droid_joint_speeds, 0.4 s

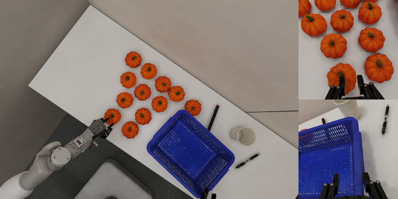R joints 0 12 5 -126 57 59 -29, 469 -222 136, 80 20 -57, -2 -93 -36, 43. L joints 7 41 -12 -126 -60 66 17, 428 308 119, 68 -11 -73, -16 -99 0, 24. Camera 566 191 1012, 6 5 -100, 63 -78 0

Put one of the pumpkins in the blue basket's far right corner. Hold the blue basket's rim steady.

[0.02, 0.10, 0.00, -0.01, 0.35, 0.00, -0.30, 0.40, 0.13, 0.22, -0.06, 0.01, -0.31, -0.15, 0.14, 0.67]
